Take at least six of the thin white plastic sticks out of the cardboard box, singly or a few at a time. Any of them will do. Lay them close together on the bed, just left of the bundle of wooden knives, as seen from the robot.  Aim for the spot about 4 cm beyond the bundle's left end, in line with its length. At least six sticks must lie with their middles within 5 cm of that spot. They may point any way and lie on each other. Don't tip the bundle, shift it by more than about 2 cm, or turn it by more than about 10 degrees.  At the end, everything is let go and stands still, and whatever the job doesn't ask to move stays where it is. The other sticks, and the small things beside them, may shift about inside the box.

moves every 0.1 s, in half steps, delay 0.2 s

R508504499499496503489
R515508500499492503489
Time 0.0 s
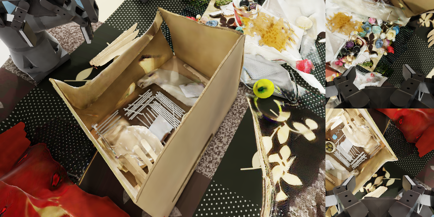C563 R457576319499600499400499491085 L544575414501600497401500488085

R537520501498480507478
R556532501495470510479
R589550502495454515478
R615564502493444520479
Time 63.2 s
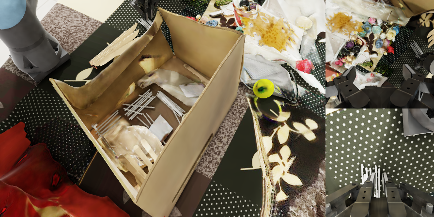C563 R487651422500600500576500565014 L544575414501600497401500488085

R510420487
R517398478
R534388456
R549386440
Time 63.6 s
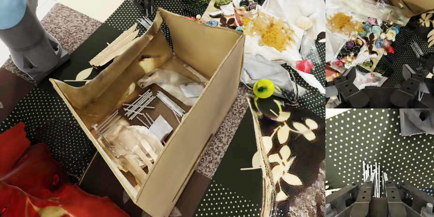C563 R488644421500600500576500565014 L544575414501600497401500488085

R555400431
R558416428
R548438440
R537456453
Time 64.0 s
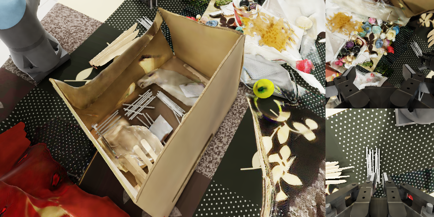C563 R493631414500600500576500565014 L544575414501600497401500488085

R524472469
R514484482
R507492491
R503496497
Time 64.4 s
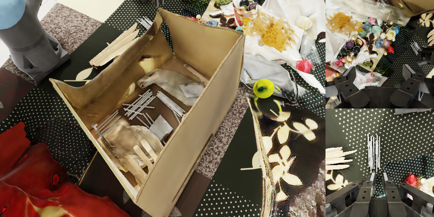C563 R498626409500600500576500565014 L544575414501600497401500488085

hold
hold
hold
hold
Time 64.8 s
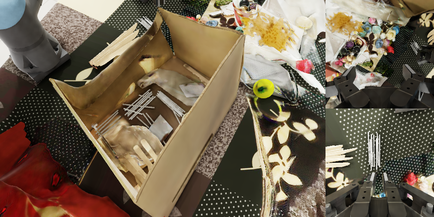C563 R498626408500600500576500565014 L544575414501600497401500488085

hold
hold
hold
hold
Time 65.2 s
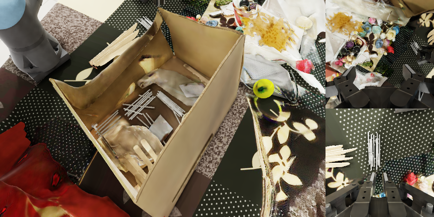C563 R498626408500600500576500565014 L544575414501600497401500488085

hold
hold
hold
hold
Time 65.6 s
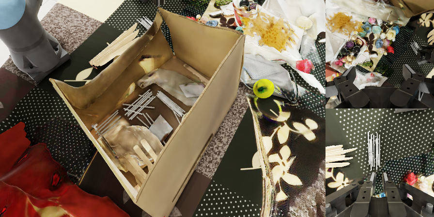C563 R498626408500600500576500565014 L544575414501600497401500488085

hold
hold
hold
hold
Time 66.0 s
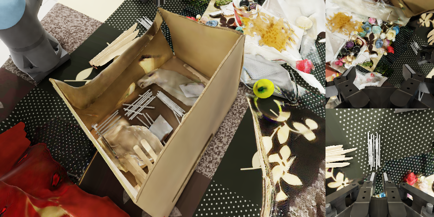C563 R498626408500600500576500565014 L544575414501600497401500488085

done
